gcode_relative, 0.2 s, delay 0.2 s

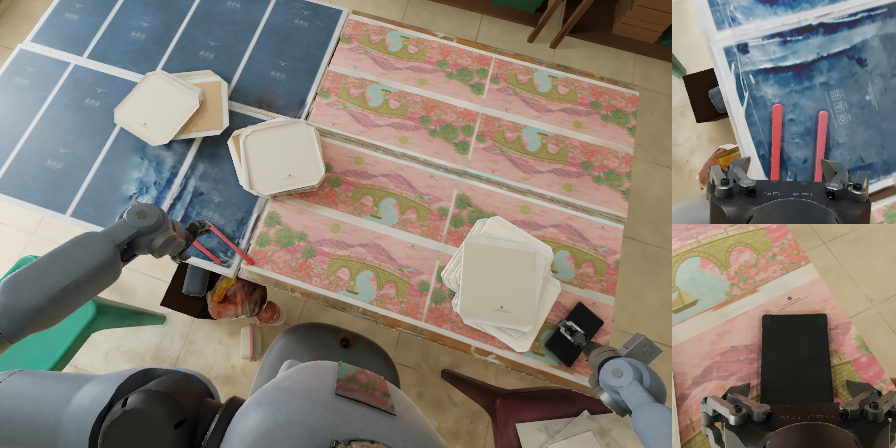R 352 -573 11, 37 -19 -91, -45 -89 0, 102. L 258 469 62, 11 5 -99, 94 -33 9, 79. Camera 163 57 994, 27 8 -96, 31 -95 1

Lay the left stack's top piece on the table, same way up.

T1 G91 G1 X0.7 Y0.6 Z1.2 A0.1 B-0.2 C-0.2 S103.2
T2 G91 G1 X0.0 Y0.0 Z0.0 A0.0 B0.0 C0.0 S79.9
